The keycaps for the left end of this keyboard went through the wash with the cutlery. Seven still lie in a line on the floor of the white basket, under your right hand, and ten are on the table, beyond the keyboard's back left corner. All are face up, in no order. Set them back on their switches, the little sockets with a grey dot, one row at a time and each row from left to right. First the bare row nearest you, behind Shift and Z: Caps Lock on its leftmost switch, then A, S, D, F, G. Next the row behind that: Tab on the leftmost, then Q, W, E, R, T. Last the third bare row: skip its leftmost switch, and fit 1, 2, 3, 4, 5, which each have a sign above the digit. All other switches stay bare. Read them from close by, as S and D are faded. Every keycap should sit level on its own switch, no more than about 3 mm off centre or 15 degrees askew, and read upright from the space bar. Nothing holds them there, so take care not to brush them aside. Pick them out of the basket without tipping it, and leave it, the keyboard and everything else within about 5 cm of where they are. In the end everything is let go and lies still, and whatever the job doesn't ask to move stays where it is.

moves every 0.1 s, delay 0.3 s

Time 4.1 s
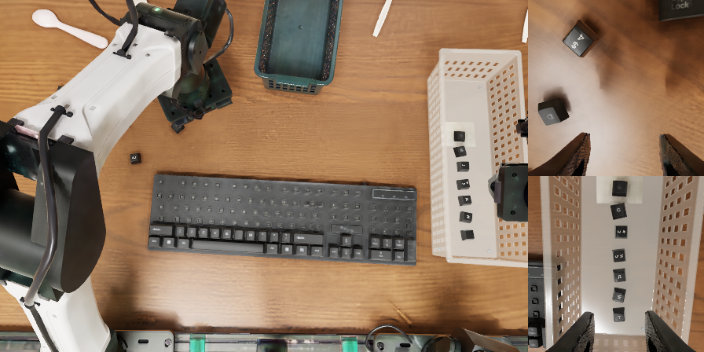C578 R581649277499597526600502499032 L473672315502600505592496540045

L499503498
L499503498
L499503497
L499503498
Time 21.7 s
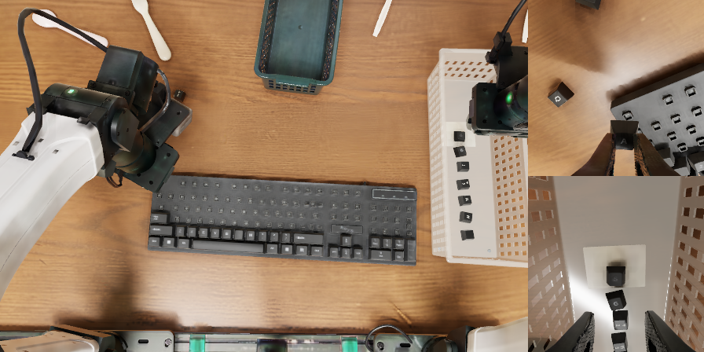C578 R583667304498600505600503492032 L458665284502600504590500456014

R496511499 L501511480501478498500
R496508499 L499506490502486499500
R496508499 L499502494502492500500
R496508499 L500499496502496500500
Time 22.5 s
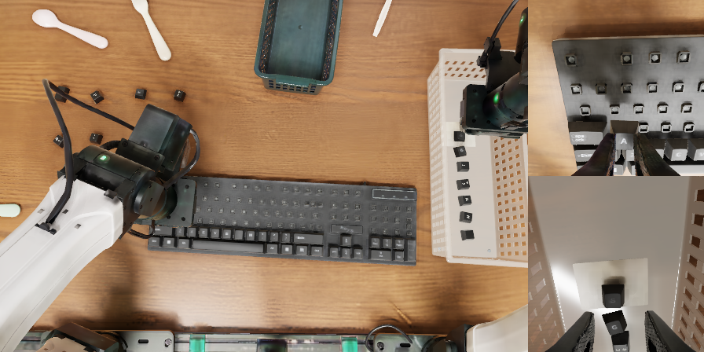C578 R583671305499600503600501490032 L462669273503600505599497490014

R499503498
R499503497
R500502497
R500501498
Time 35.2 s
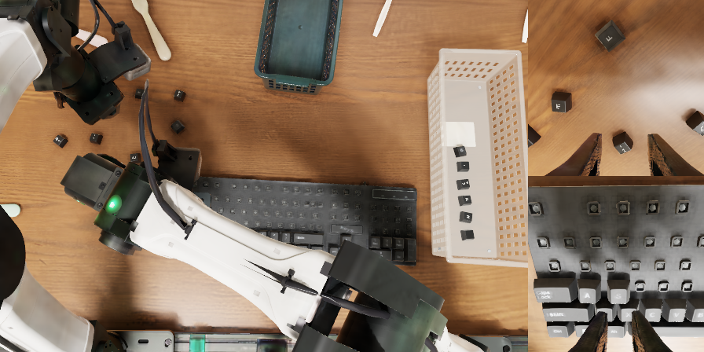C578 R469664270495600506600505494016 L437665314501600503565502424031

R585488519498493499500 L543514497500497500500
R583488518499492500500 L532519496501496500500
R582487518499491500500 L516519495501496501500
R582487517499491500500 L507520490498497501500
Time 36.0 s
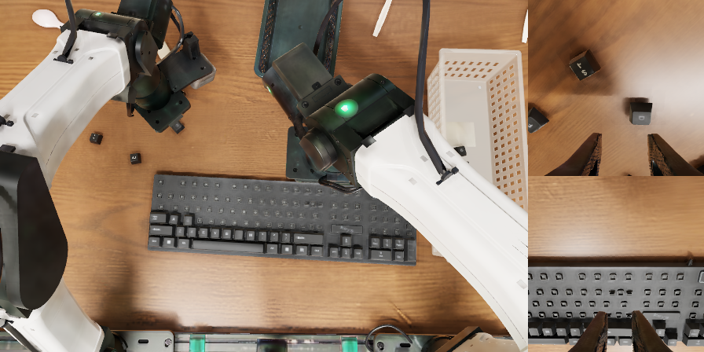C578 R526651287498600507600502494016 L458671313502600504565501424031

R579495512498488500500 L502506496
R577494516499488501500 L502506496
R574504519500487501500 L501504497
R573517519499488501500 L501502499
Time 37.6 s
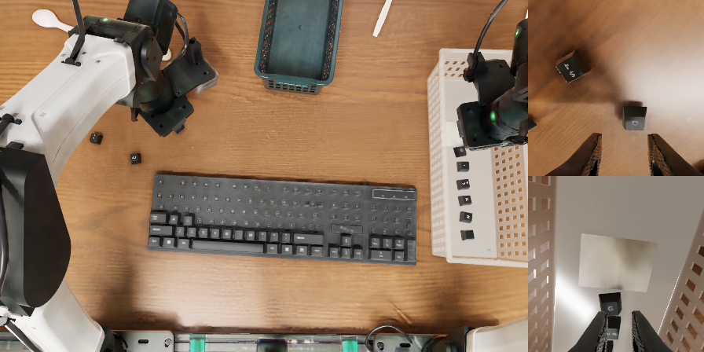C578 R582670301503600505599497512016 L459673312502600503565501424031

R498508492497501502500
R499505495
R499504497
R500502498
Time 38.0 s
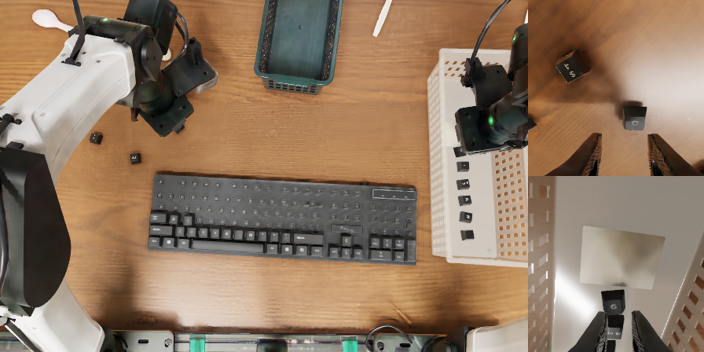C578 R582672299502600503599498513016 L459673312502600503565501424031

hold
hold
hold
L500503499499500501500
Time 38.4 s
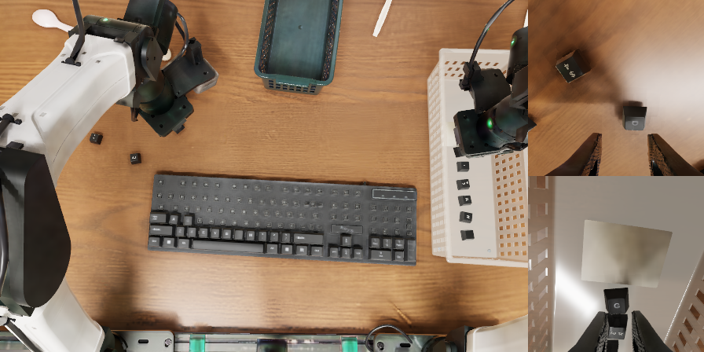C578 R582673298501600502599499512016 L459673312502600503565501424031

L501506498
L502510497497499501500
L502512497496498501500
L501510497496498501500
L501506499
hold
L501498502
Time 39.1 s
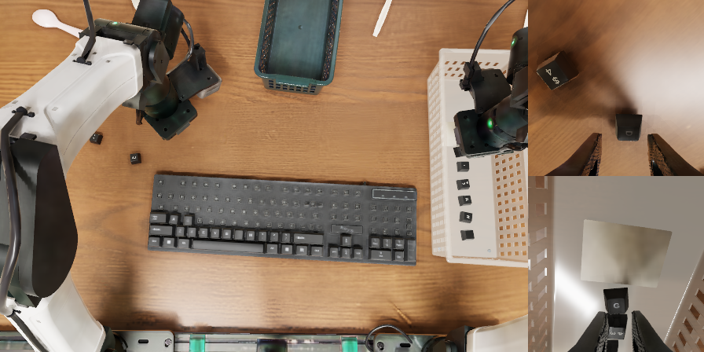C578 R582673298501600502599499512016 L459677310501600498566498425031

L500498502
L500498502
L500498502
L500498502
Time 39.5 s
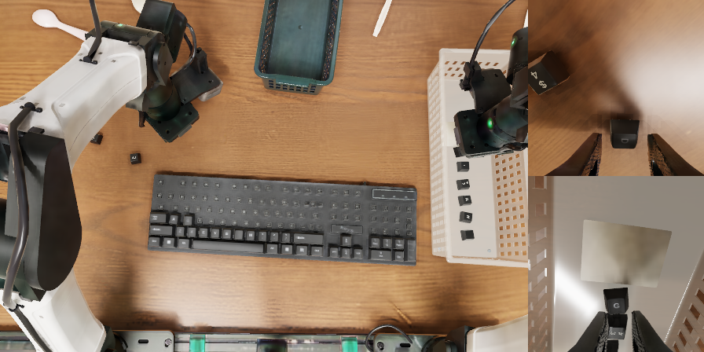C578 R582673298501600502599499512016 L459678310500600498566498425031

L500498502
L500498502
L500498502
L500498502
L500498502
L500498502
L500498502
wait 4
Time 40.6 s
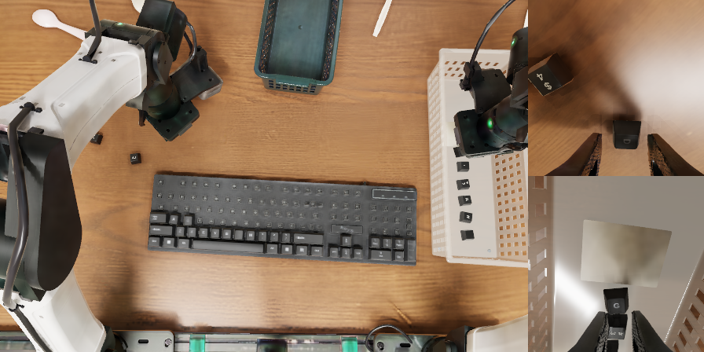C578 R582673298501600502599499512016 L460677311500600499566499425031

L500500500500500500478
L500500500500500500478
L500500500500500500490
hold
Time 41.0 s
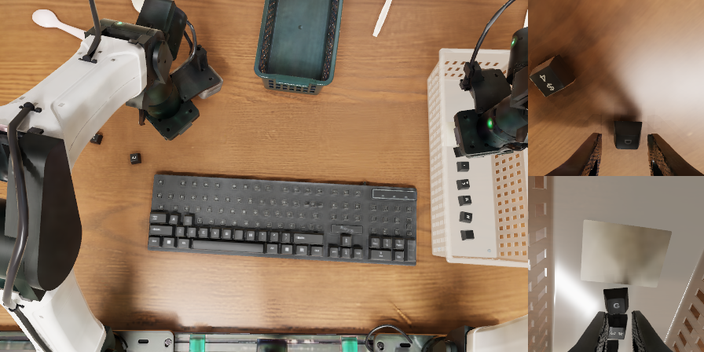C578 R582673298501600502599499512016 L460677311500600499566499425020

hold
hold
L501491503503500499505
L501481506506500498500
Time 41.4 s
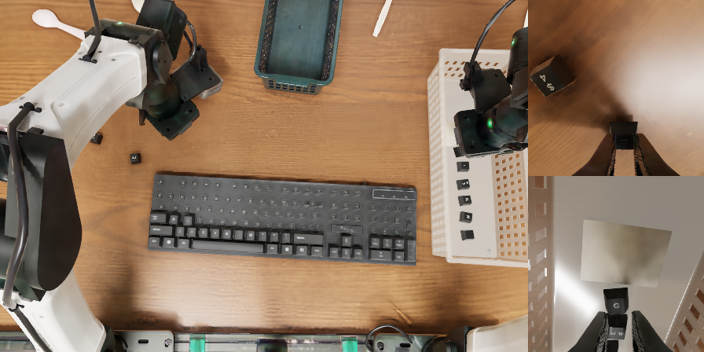C578 R582673298501600502599499512016 L460677311500600499567499426013

L503473500505490498500
L505466495505480498500
L510465483506461497500
L515469473506447496500
L516478460503436496500
L516486456501430495500
L515490456501426495500
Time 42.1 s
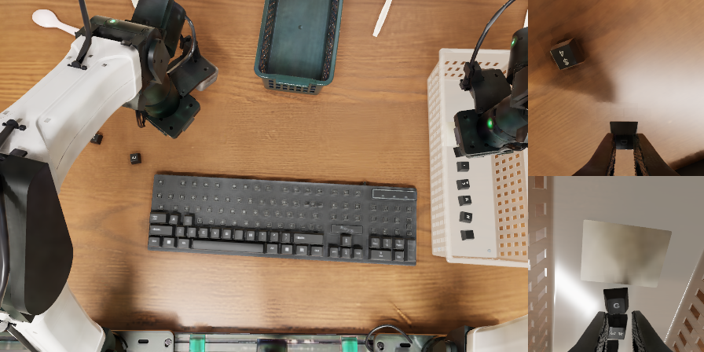C578 R582673298501600502599499512016 L463668305502600503588500453013

L514491457502424494500
L514492459503423494500
L512494458502423494500
L509499460502422494500
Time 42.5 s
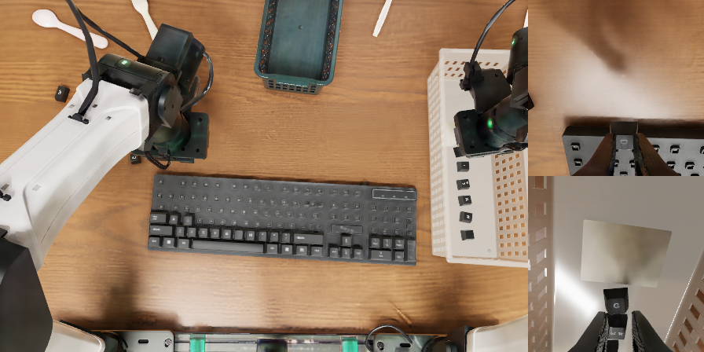C578 R582673298501600502599499512016 L468666291502600504598497520013

L506504463502422494500
L502508470501429495500
L498510475501436495500
L496509483501451496500
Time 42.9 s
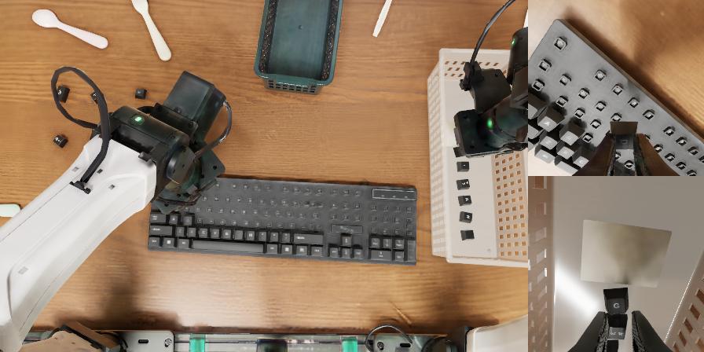C578 R582673298501600502599499512016 L471665279503600507567493574013

L495506488501463498500
L496503493502478499500
L496501496502487499500
L496500496502494500500
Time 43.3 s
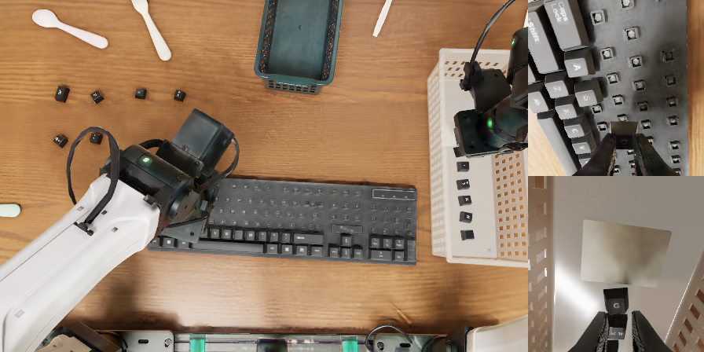C578 R582673298501600502599499512016 L472669273502600508517492598013

L497500497502497500500
L497500497
L497500497
L497500497
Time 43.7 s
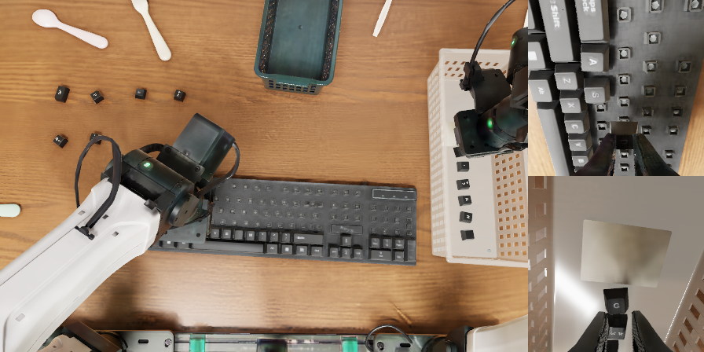C578 R582673298501600502599499512016 L471669273502600508509492599013

L498500498
hold
hold
hold
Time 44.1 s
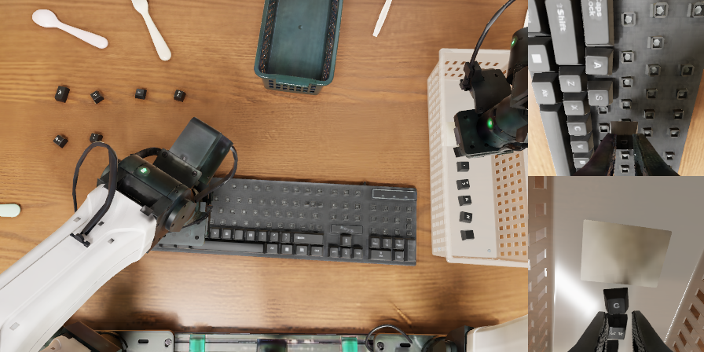C578 R582673298501600502599499512016 L471669272501600509508490599013

hold
L500503498
L500505496
L500509492
L500510491500501500500
L499509492
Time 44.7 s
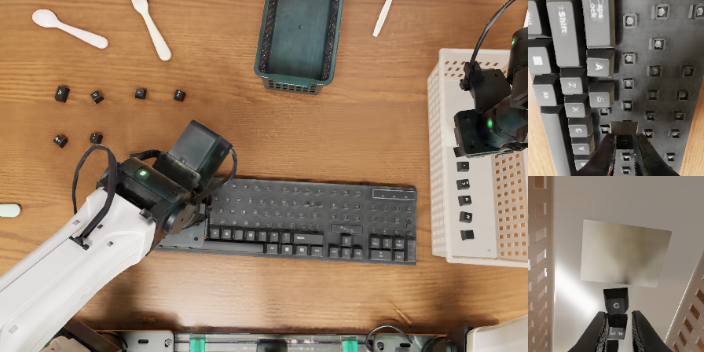C578 R582673298501600502599499512016 L471670272501599510509490599013

L499507494
L499504497
L500502498
hold
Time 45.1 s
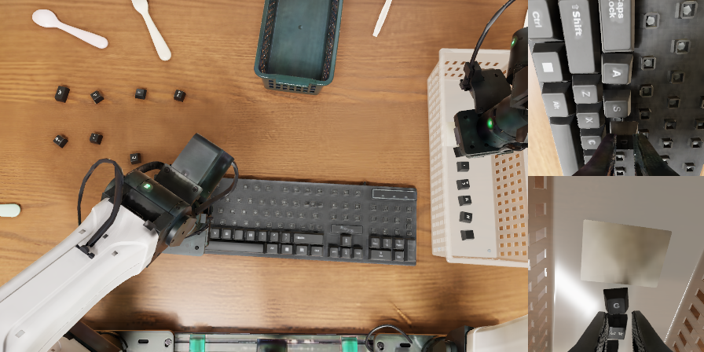C578 R582673298501600502599499512016 L470673269502599510510490599013

hold
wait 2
L500500500500500500514
L499500500500500500505
hold
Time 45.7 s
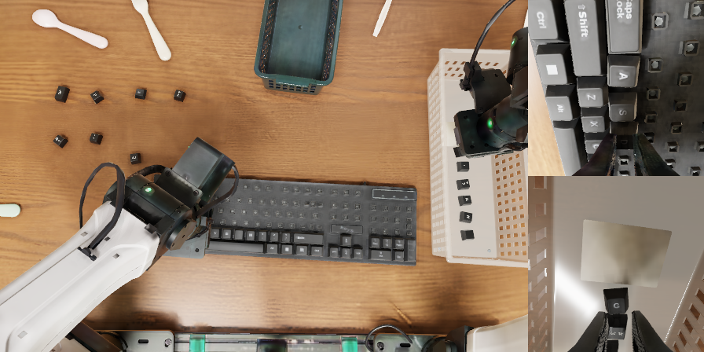C578 R582673298501600502599499512016 L470673269502599510510490599013

hold
hold
hold
hold
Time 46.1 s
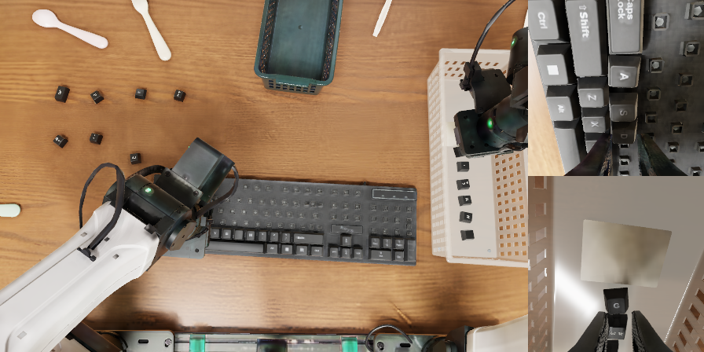C578 R582673298501600502599499512016 L470673268502599510510490599018

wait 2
L502490504504500497500
L505480508508500494500
L498473520507501495500
L489472529502501498500
L478480549498503501500
L472488565497505501500
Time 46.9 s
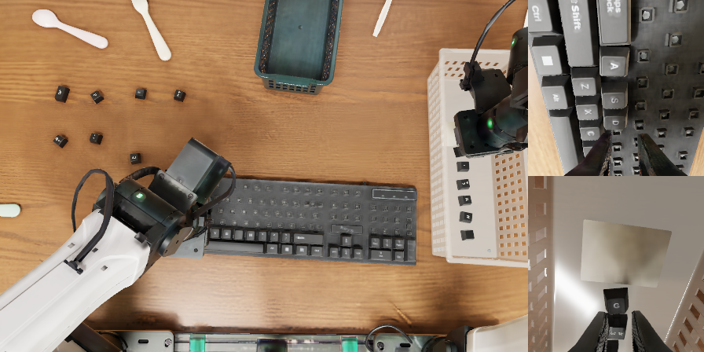C578 R582673298501600502599499512016 L470667272506598517508483598018

L467499570495508501500
L466502569494509501500
L467502570495510500500
L467503572495510500500
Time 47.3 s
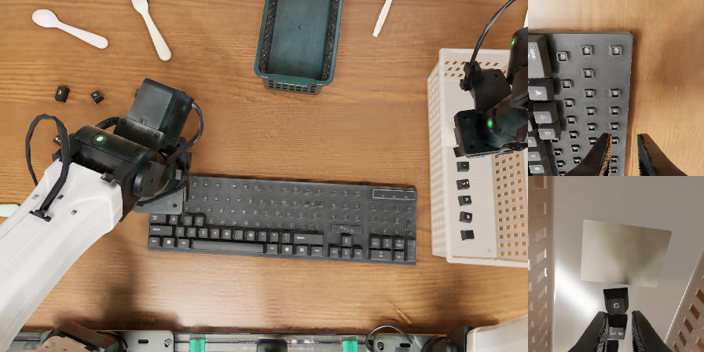C578 R582673298501600502599499512016 L461664290502599516506484599018

L468505568495510500500
L470507564496509500500
L476515548496508500500
L481522537497507500500
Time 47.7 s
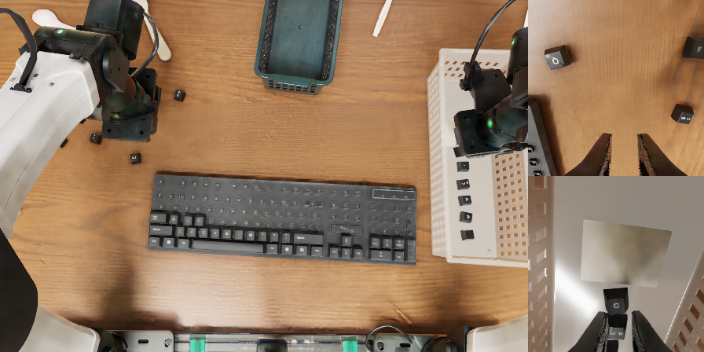C578 R582673298501600502599499512016 L449664314500600510511491599018

L488524518496505500500
L493522507496504499500
L496514503498502499500
L497509502
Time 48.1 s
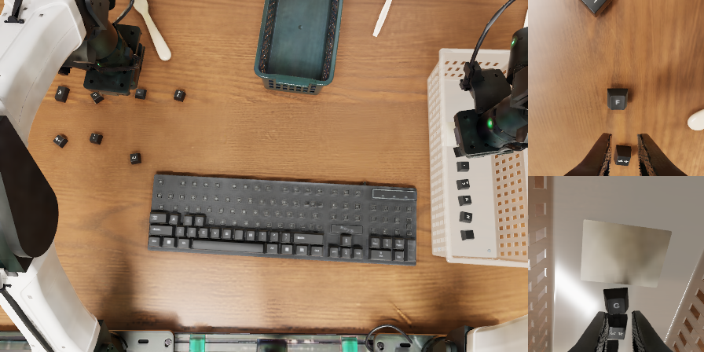C578 R582673298501600502599499512016 L442669327499600507516493598018

L497508502
L498508501
L498508501
L498508501
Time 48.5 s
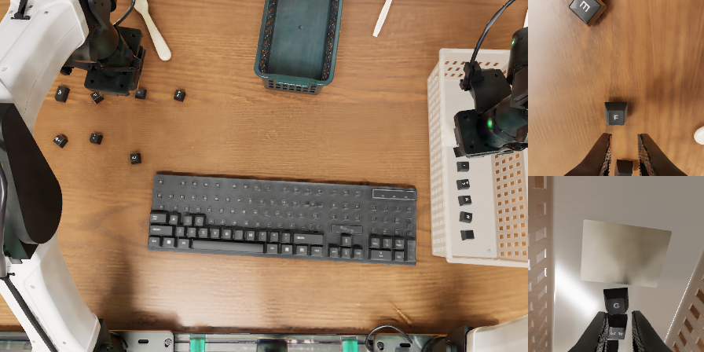C578 R582673298501600502599499512016 L442671327499600506518495598018

L498507501
L499505502
L501501503
L501498503
L502497503
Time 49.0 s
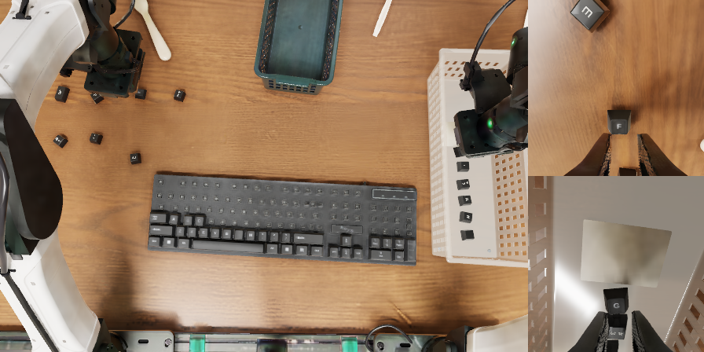C578 R582673298501600502599499512016 L441673327499600503518497598018

L501498502
hold
hold
hold
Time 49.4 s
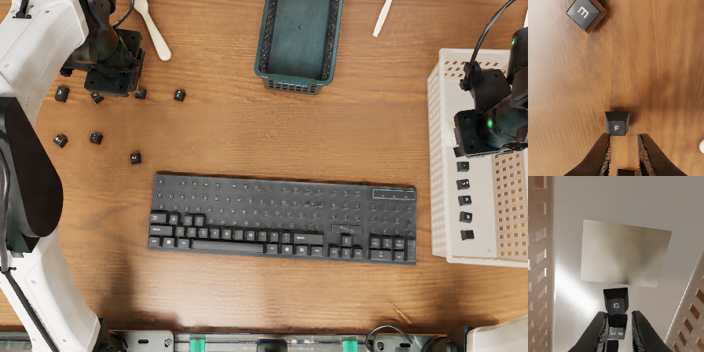C578 R582673298501600502599499512016 L441673327500600504518496598018

L500503498499500500513
L501506497498501500513
L502510495497501500507
L502514493496502500500
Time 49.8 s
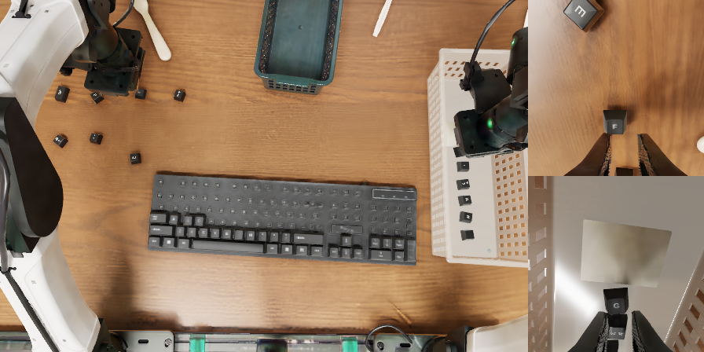C578 R582673298501600502599499512016 L441673327500600504518496598024

L503513493496502500500
L503512493496502501500
L503509493497501500500
L503506494
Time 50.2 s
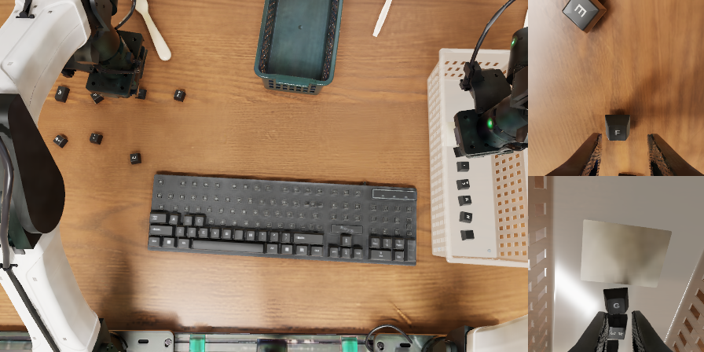C578 R582673298501600502599499512016 L441675327500600502519498598031

L503505494
L503505494
L503505494
L503505494
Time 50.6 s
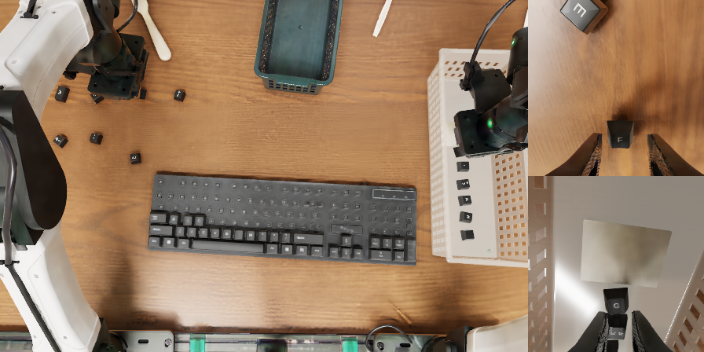C578 R582673298501600502599499512016 L441676327500600501519499598031

L502505494
L501504495
L500502497
L500501498
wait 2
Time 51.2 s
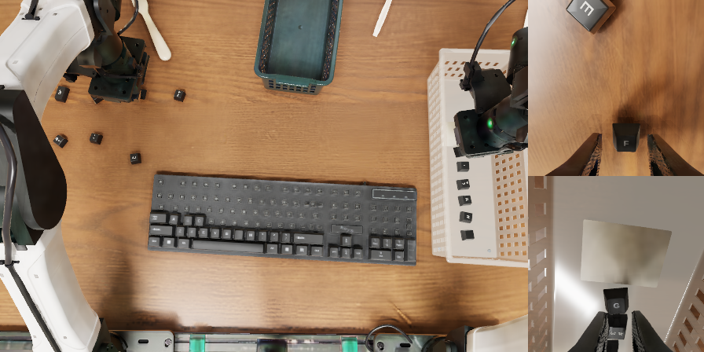C578 R582673298501600502599499512016 L441677325500600500519500598031

hold
L500500500500500501479
L500500500500500500479
L500500500500500500489
hold
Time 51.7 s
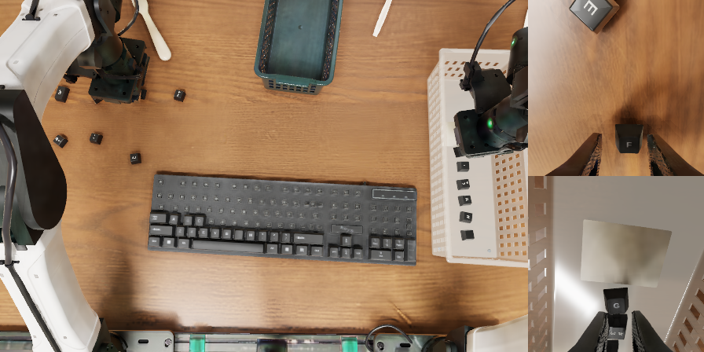C578 R582673298501600502599499512016 L441677325500600500519500598020

hold
hold
L500490503502500501505
L500480506505500500500
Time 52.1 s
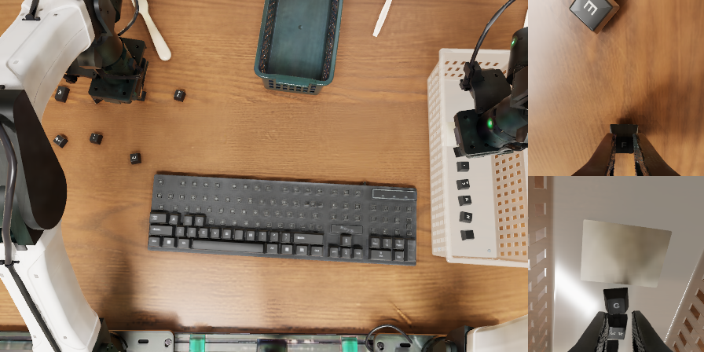C578 R582673298501600502599499512017 L441677325500600500519500598013

L508470495505508501500
L516460485506516501500
L532459467506529501500
L543463455507540501500
L548473445506547502500
L548480443506550503500
L546482442506551503500
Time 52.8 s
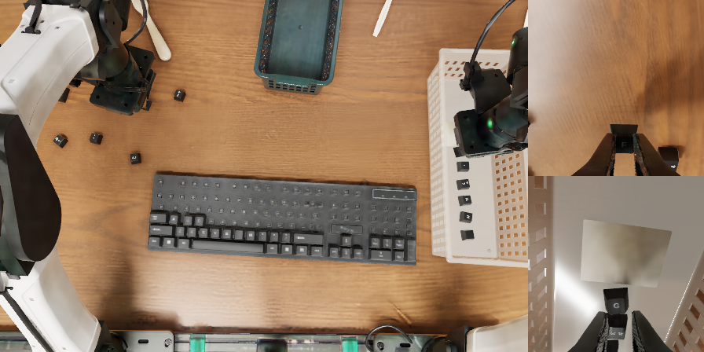C578 R582673298501600502599499512017 L452670311501600501547499588013

L544483443506551503500
L540485447506551503500
L536489452506550503500
L524497461506545503500
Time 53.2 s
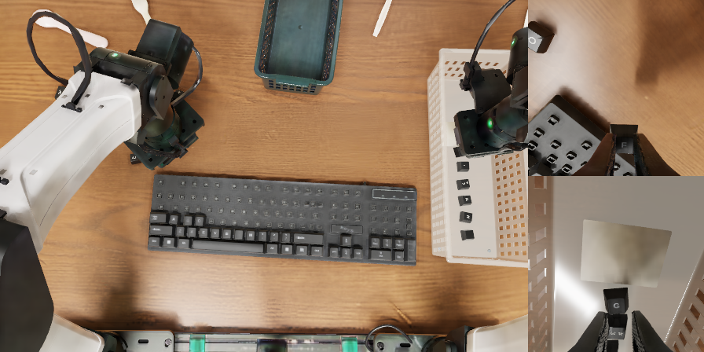C578 R582673298501600502599499512017 L466667292501600501583498556013

L515503468506539503500
L505504480506529503500
L501502488505522502500
L499497498505513501500
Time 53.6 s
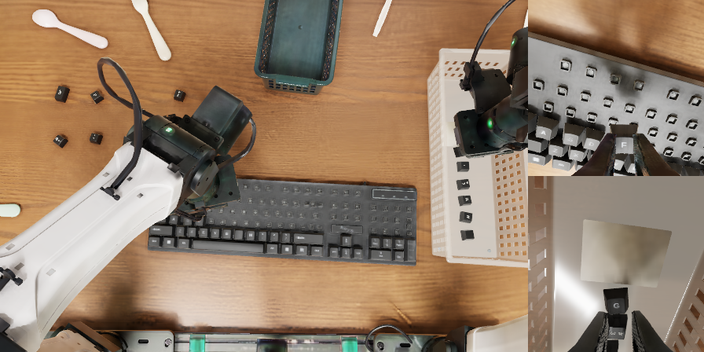C578 R582673298501600502599499512017 L477668275501600503599499510014

L499494502505507500500
L501492505505504500500
L501491505505502500500
L501491505505502500500
